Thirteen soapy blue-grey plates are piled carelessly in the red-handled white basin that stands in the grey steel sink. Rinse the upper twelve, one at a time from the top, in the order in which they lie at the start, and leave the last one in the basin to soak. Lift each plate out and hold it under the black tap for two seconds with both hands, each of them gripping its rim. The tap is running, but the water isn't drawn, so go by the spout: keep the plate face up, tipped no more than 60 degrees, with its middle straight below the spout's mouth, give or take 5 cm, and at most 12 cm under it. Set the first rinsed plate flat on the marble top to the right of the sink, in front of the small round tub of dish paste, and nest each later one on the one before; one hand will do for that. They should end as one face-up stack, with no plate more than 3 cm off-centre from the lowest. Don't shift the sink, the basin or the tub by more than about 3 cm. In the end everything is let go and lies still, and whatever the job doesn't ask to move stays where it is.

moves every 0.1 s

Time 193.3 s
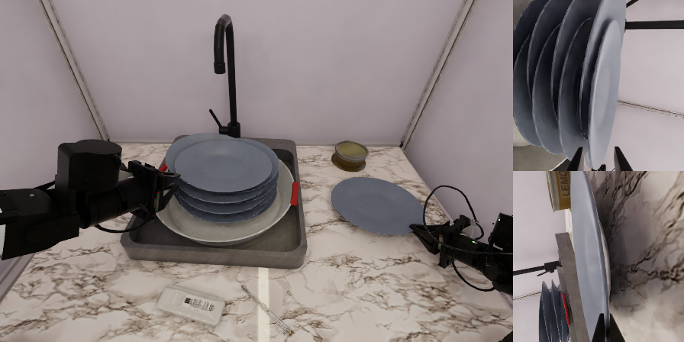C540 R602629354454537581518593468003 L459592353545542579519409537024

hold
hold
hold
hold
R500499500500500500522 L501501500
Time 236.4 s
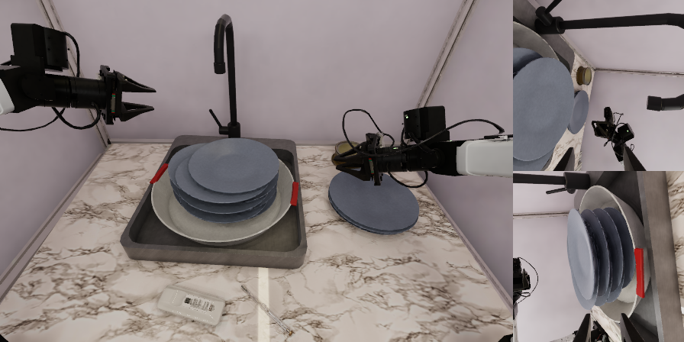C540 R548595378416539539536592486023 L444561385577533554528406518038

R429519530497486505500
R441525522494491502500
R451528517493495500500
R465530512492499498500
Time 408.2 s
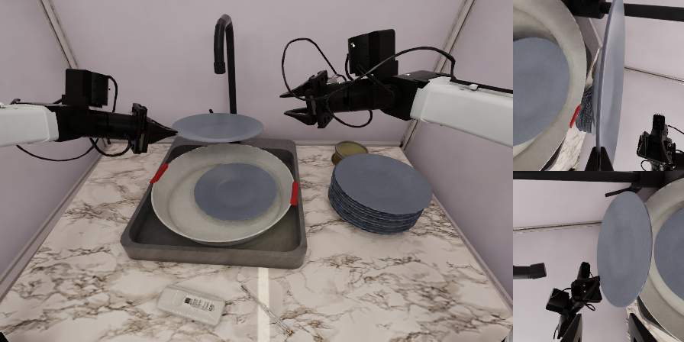C540 R517562386421535551530594482037 L452583387578540547525409534003

R496495501502502502500 L513440493520510493498
R497495501502502502500 L513443493519509493498
R497495501 L511452494517508494498
R499496501 L509468496513506495498
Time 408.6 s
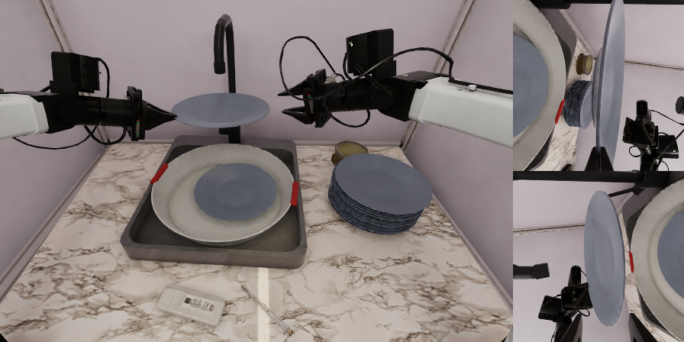C540 R516560386421533552528594483037 L454569385583530547522405521003

R501498501 L505487501508504497498
L501503505503501499498
L498510507
R501502499 L497513507498498501498
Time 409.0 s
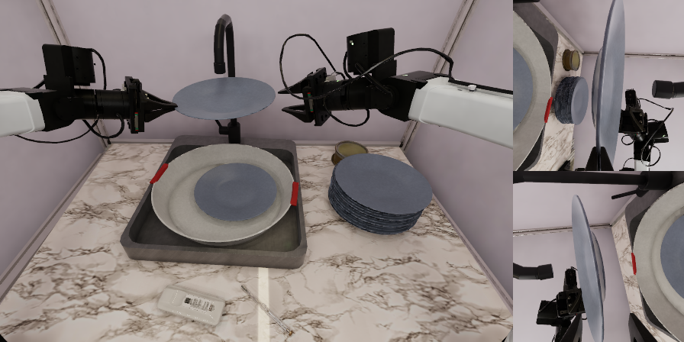C540 R516560387421532553527595483037 L456564384586524545520403513003

R501503499 L497514506497498502498
R501503499 L497515506497498502498
R501503499 L497515506497498502498
R501502499 L497513505497498502498
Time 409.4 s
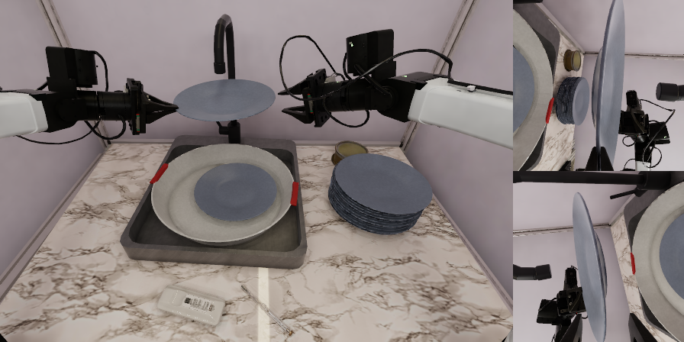C540 R516560387421533553528595483037 L456566385586525545520403514003

L497509503498498501498
L498505501
L499503500
L499503499
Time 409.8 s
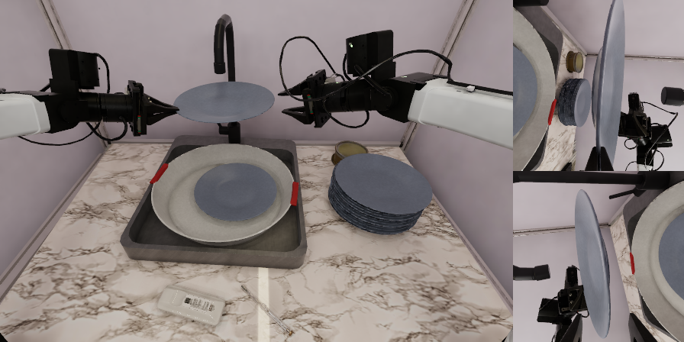C540 R516561387421533553528594483037 L456567386585526546521403515003

L499502499
L499501499
L500500498
L500499498
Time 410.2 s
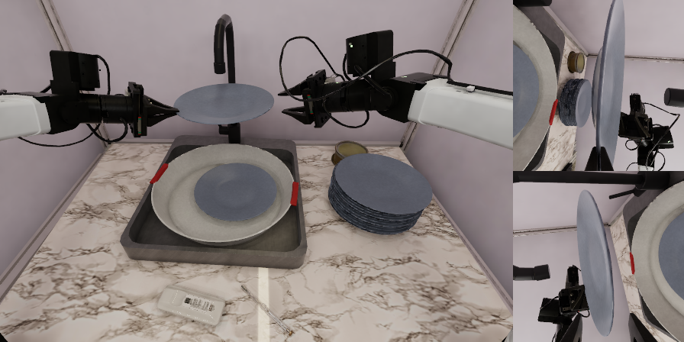C540 R516561387421533553528594483037 L456568386585526546521404516003

L500499498
L500497499
L500496499
L500496499
R499500500 L500496499
R497501500 L500496499
R492503501500499500500 L500497499
R488506502499498499500 L500497499
R481510504499497499500 L500497499
R474514505499496499500 L500497499
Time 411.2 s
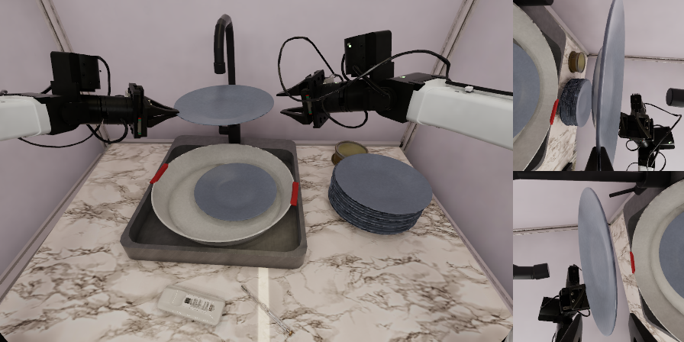C540 R515561386421533552528594483037 L456568386585526546521404516003

R472516507498496499500 L500497499
R473516507498496499500 L500497499
R479509507499497499500 L500497499
R484505506 L500497499
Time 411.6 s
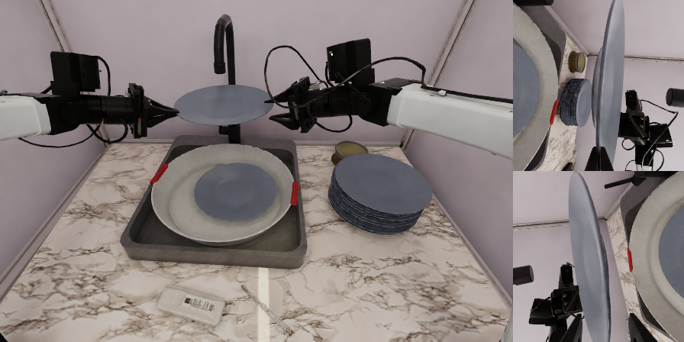C540 R509565388420535549530594482037 L456568386585526546521404516003

R489503504 L500497499
R491504502 L500497499
R492505502 L500497499
R492505503 L500497499
R492505503 L501498499
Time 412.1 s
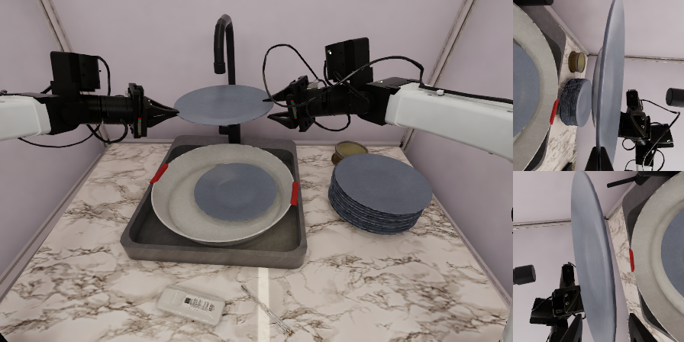C540 R508565388419534549529594483037 L456568386585526546521404516003

R492505503 L500498499
R493506502 L500498500
R496506500
R499504500
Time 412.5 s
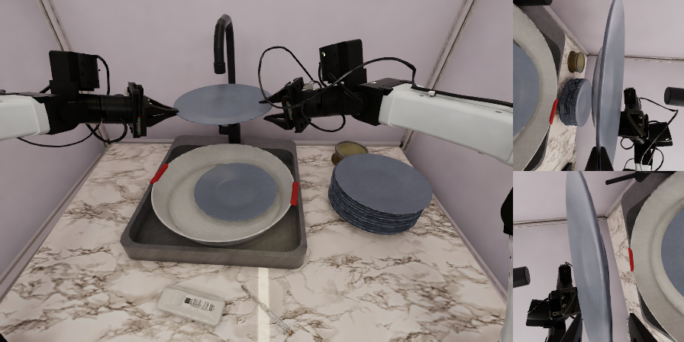C540 R506566388419535547530594482037 L456568386585526546521404516003

hold
R501498501
R501498501
hold
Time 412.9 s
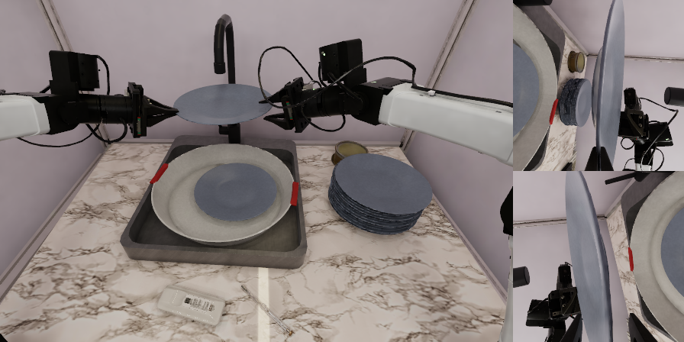C540 R506566388419535547530594482037 L456568386585526546521404516003

hold
hold
hold
R501500501501500501463
R501500501502500503463
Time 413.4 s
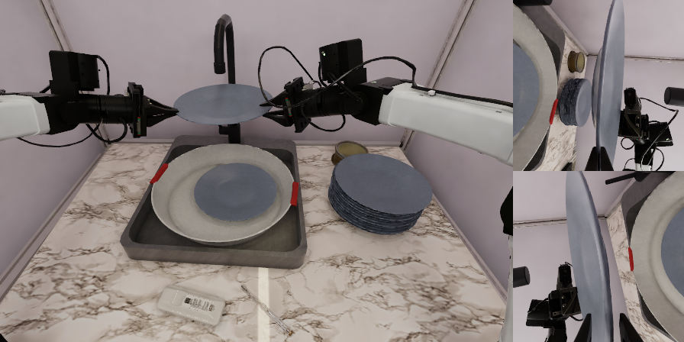C540 R506566388419535547530594482013 L456568386585526546521404516003

R501500501503500505478
R501500500504500506500
R502501499503500506500
R503499498502500505500
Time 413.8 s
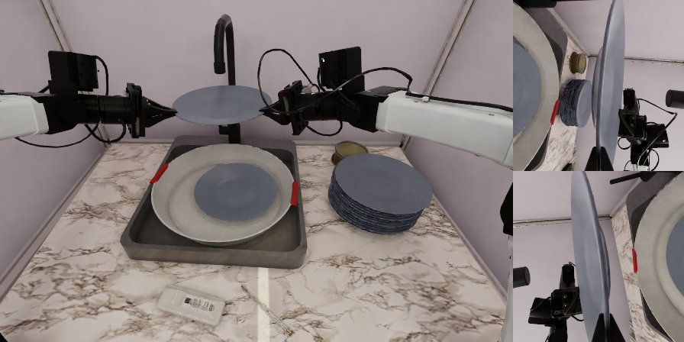C540 R505567389418531548527595485003 L455569386584527547522404517003

R504496497502500504498 L502497500
R504494496501500503498 L503497500
R504493496 L503497499
R504493496 L503496499
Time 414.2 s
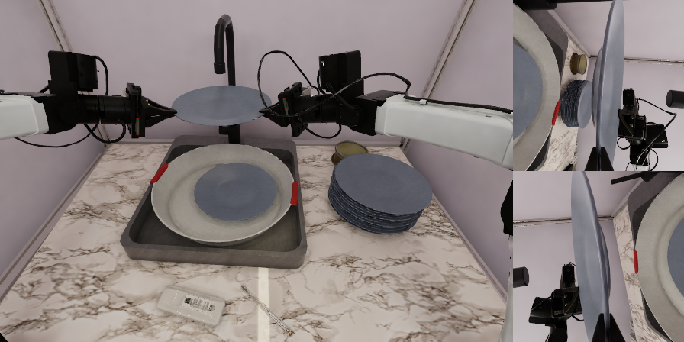C540 R505568389417529548525596486003 L455569386584527547522404517003

R504493496 L503497500
R503493496 L503497500
R502493497 L502497500
R501493498 L501497500
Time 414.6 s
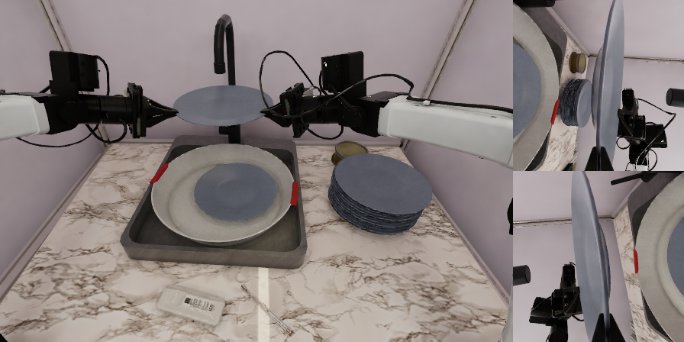C540 R506568388418529549525596486003 L455568386584527546522404516003

R500495499 L500498501
R499496499
R499497499
R499497499
R499497499
R499498499
R499498500
R499498499
R499498499
R499498500
R499498500
R499498500
R499498500
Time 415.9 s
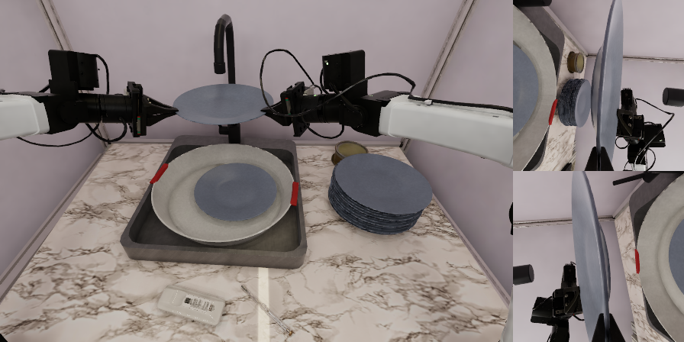C540 R506567388417528549524596486003 L456567386585526546521403516003

R499498499
R499498500
R499498500
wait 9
L499502500
L499502500
L500502500
L500503499499500501536
L500502499499500501536
L494504499498498502528
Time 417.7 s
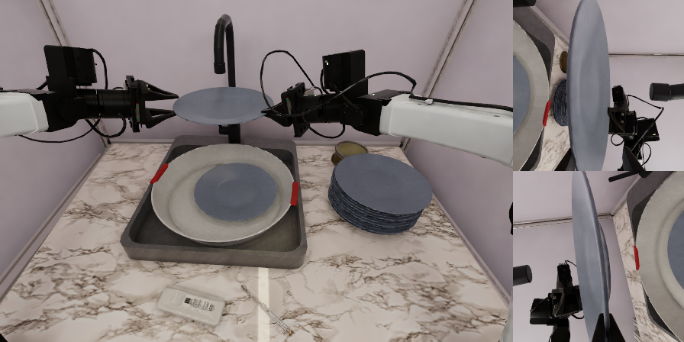C540 R506567388417530547524595482003 L456563386586522546519402510037

R501496503504501500498 L487513497494496504500
R507497502505502500498 L472509493494494505500
R513497500505503500498 L459505488493492507500
R527499494504505499498 L447502485492490508500
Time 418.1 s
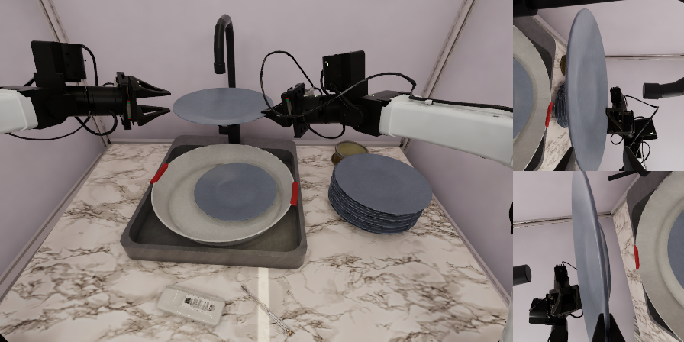C540 R506569387417531547524595481003 L450560385584522549521402507037

R541499489504507499498 L445503481491490508500
R563489483507510501498 L456511482489493507500
R577474480511512503498 L466521484486494506500
R585466477514514504498 L478527487484496505500
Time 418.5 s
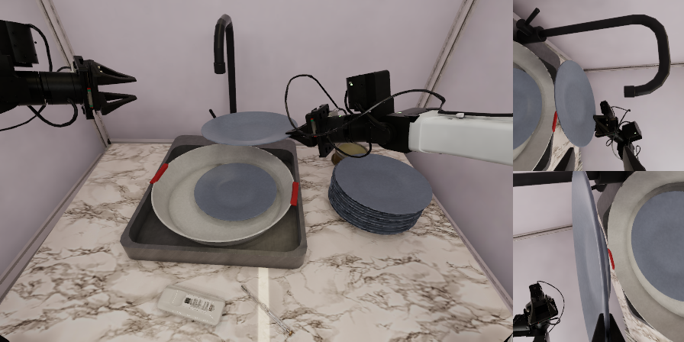C540 R524578381423538551527592471003 L436553382579523556525403505037

R586465476515513504498 L484530489484497504500
R583471475515512503498 L490528490485498503500
R581481474512511502498 L494526492486498503500
R580490474510511500498 L496525492487498502500
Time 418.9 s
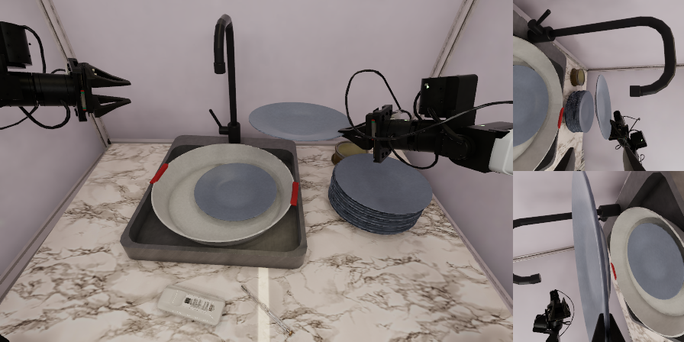C540 R552572374431533565520594473003 L434554381579526556527404507037

R580496473508511499498 L497523493487497502500
R579501472507510499498 L497525494487497501500
R579507470505510498498 L497525494487497501500
R576519470502509498498 L497523494488497501500
